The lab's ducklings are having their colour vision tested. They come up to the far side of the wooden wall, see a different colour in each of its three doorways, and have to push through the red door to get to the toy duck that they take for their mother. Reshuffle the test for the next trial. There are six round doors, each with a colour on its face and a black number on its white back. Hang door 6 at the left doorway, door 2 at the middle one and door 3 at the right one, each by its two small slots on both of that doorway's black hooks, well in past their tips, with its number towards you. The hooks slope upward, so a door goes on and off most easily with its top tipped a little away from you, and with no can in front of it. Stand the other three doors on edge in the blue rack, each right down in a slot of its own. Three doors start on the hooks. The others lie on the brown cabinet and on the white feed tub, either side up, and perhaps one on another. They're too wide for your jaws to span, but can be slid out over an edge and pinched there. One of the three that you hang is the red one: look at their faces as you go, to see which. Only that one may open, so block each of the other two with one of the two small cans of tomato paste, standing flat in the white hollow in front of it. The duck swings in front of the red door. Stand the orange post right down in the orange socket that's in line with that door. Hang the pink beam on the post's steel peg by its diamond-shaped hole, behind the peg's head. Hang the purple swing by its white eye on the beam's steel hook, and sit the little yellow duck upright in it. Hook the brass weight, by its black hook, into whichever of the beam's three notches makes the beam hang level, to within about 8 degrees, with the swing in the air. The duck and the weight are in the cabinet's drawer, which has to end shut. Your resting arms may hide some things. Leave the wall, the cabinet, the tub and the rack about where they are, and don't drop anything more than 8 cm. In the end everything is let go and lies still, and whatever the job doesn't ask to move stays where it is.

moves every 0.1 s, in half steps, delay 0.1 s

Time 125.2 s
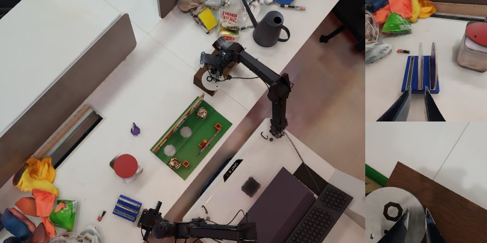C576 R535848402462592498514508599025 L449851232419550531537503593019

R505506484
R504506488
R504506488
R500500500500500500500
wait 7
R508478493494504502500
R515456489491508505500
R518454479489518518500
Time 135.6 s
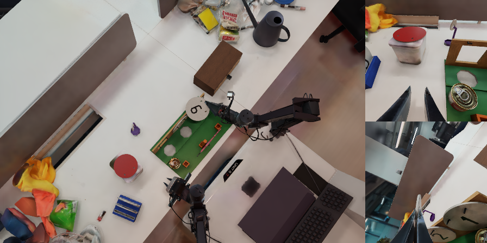C576 R523825354411496545519587546004 L481851271422537551555501583019

R457486453520462489497 L534494537511502509500
R459488455521462488497 L534492537511502509500
R459490455521462488497 L536494536511502509500
R459492455521462488497 L536492536512502511500
R459494455520462489497 L538490536512504511500
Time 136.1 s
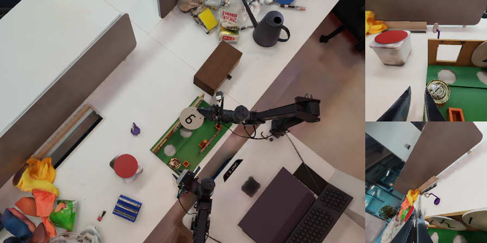C576 R514823344402499519511578562004 L490851280423530557560501580019

R460494457520462489497 L538490536512504511500
R460494457520462489497 L539492535510504511500
R462496458521462488497 L539492533510504511500
R464498457521462488496 L538492531510504511500
R465502459520460491497 L520492516509500508500
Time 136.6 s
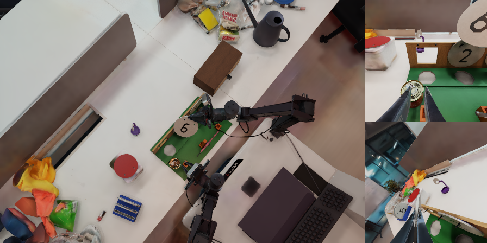C576 R504822334401509486495566575004 L502851290426519565566500575019

R465504459520460491496 L505492502505498502500
R468506460520462491497 L496496495
R469504460520462491497 L496500493
R469508460522462490497 L496502493
R471510459522462490497 L497502492
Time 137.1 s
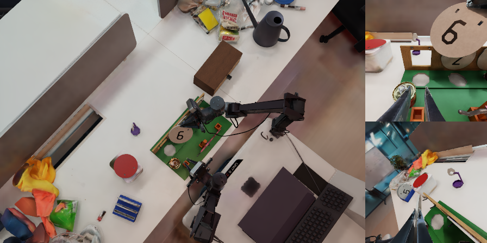C576 R496824325409519462478556580004 L503850292426517565566499575019

R473514458522460490497 L498502494
R474516460520460491497 L499502496
R475518458520460491497
R478522459522460490496
R478522461523460492497
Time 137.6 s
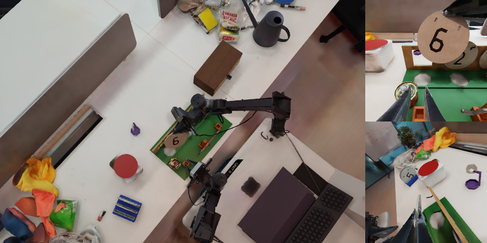C576 R488828317426533442458545579004 L502850291425517564565500576019

R481526462523462492496
R483528462520462491496
R485528461520462491496
R497518473513474494496
R500516477511476494497
